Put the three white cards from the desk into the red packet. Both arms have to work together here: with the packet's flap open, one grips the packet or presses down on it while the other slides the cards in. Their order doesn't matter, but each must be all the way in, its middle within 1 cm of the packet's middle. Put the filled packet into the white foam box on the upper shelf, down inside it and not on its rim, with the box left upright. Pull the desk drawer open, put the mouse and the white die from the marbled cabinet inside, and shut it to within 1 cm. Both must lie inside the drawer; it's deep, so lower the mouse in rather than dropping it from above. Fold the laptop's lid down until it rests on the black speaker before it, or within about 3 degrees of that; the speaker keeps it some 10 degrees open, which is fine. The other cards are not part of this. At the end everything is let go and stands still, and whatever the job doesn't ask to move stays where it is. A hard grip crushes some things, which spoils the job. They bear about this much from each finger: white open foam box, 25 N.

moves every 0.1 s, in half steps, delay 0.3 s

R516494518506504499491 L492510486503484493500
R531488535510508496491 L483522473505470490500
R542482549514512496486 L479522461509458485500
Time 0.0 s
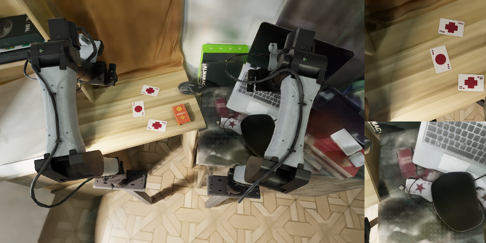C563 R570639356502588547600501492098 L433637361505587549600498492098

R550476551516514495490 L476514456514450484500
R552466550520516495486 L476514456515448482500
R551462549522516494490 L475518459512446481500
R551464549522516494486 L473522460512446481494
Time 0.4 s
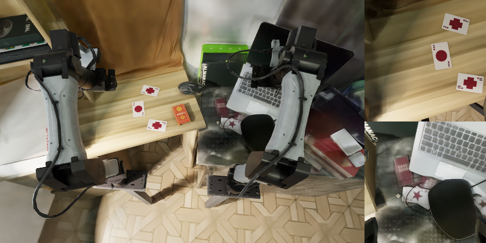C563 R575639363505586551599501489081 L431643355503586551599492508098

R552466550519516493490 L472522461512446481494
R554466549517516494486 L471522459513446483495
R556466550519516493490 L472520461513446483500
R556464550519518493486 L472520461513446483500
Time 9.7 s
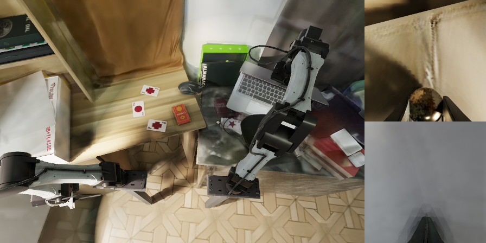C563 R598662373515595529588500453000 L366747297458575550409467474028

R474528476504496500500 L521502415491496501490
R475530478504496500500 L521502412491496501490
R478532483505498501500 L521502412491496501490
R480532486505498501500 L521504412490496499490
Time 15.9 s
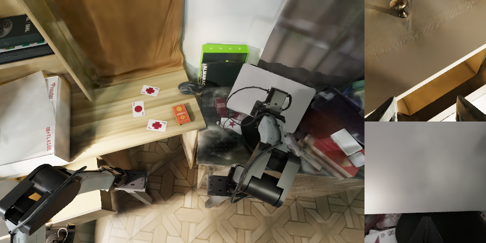C563 R592689363532573561589500454000 L389709251457578545412453498052

L497436553483538515500
L498440550483536515500
L497440549480538517500
L499438552480538517500
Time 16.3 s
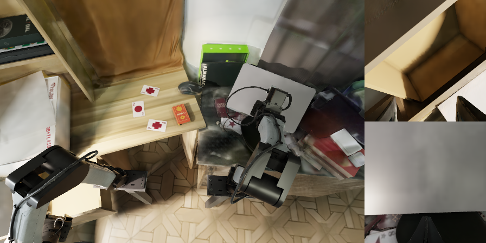C563 R592689363532573561589500454000 L389699261462579548416449517052

L497442549482536516500
L497444549480538517500
L496444554480540517500
L494454536482530516500
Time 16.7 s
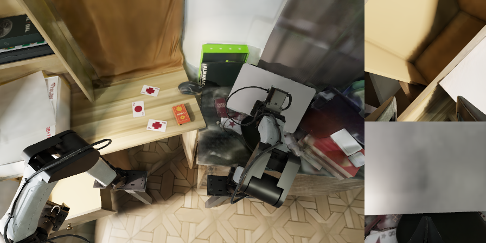C563 R592689363532573561589500454000 L390690270467580550423446535052

L492458533484532517500
L492462537487538517500
L494464548486548520500
L494464551486552523500
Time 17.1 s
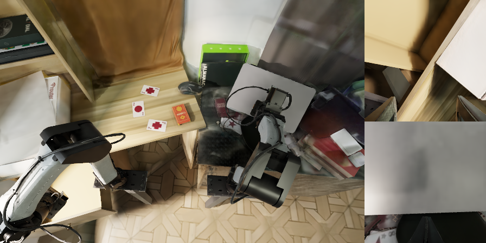C563 R592689363532573561589500454000 L391684279472581551433445550052

L495470553487554524500
L496474554489554523500
L498480555490554522500
L501482556490554522500
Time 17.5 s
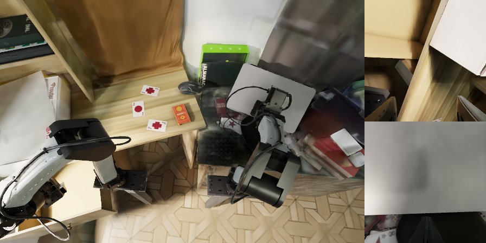C563 R592689363532573561589500454000 L392681289482581555451444567052

L502484553490554522500
L505486551492552521500
L506488552494552520500
L510488555494552520500
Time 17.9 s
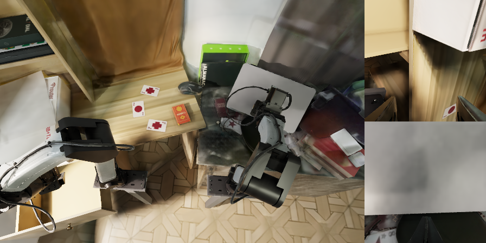C563 R592689363532573561589500454000 L393680299493582556476444579052

L514488557496552521500
L517488558498552520500
L521490557501552521500
L524492555501552521500
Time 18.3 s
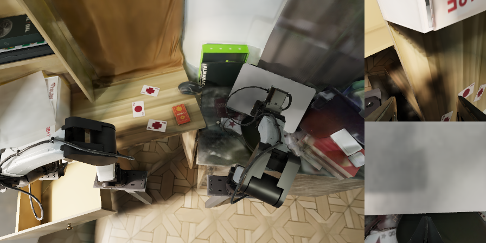C563 R592689363532573561589500454000 L396680308504583555502445583052

L529492555501550521500
L535496554503550520500
L541498552506548517500
L544500548508548516500
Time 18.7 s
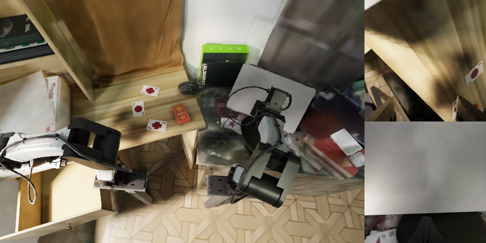C563 R592689363532573561589500454000 L400679318514584553529446579052

L546500549512548516505
L549500550515548517505
L555500551518548515505
L556498553520546514500
